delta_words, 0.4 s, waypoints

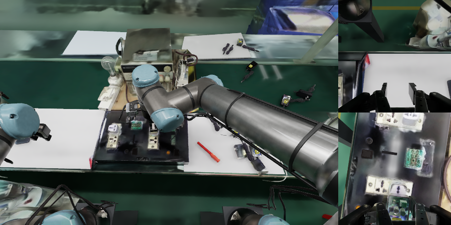R -67 618 313, 0 100 1, -11 0 99, 44. L -487 548 227, -1 100 0, -100 -1 3, 46. Camera 755, 0 85 53, 100 0 0

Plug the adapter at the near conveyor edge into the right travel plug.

R down 8 tipaway 0 close 40 L left 1 down 1 tipaway 0 close 1
